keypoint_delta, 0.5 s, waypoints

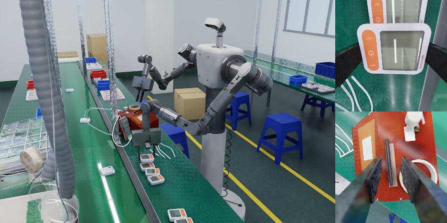R -215 708 2187, -24 91 -34, -82 0 57, 26. L -126 889 1642, -1 100 1, -96 -1 -29, 81. Camera 949, 0 34 94, 100 0 0

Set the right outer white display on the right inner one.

R500500500496500503503500498 L503508463536501506468500487
